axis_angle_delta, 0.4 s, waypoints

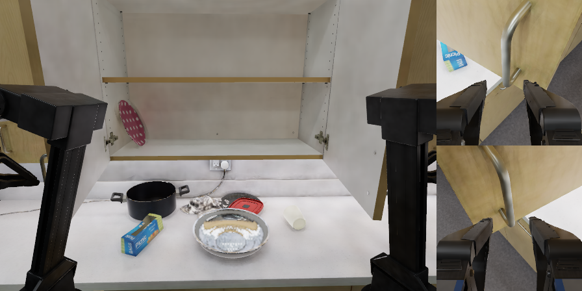R 189 -412 425, 52 69 -51, 78 -62 -4, 31. L 177 413 429, 60 -62 -51, -72 -70 0, 31. Camera -315 17 628, 97 -1 -25, -1 -100 0

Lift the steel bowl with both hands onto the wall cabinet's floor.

right position: -6.3 5.0 -3.1; rotation: -0.29 0.85 -0.45 13.0; gripper: 3.2
left position: -6.1 -5.5 -4.3; rotation: 0.22 0.94 0.25 13.2; gripper: 3.1
